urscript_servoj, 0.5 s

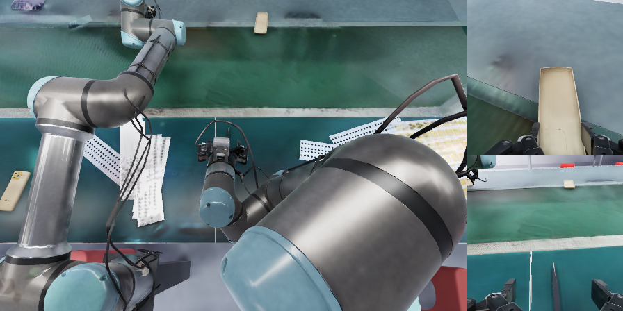R joints 131 -61 137 -211 -122 -149, 412 36 88, 81 -2 -59, -5 -100 -4, 87. L joints 84 -15 30 -141 -72 157, 1037 419 42, 59 25 -77, 40 -92 0, 52. Camera 76 0 769, 39 1 -92, 1 -100 -1
servoj([2.2795, -1.0632, 2.3854, -3.6909, -2.1371, -2.6034]) # right
rq_move(0) # right
servoj([1.4685, -0.2556, 0.5201, -2.4680, -1.2501, 2.7378]) # left
rq_move(103) # left

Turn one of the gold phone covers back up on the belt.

servoj([2.0351, -0.9075, 2.0603, -3.5850, -1.6915, -2.3113]) # right
rq_move(1) # right
rq_move(220) # left
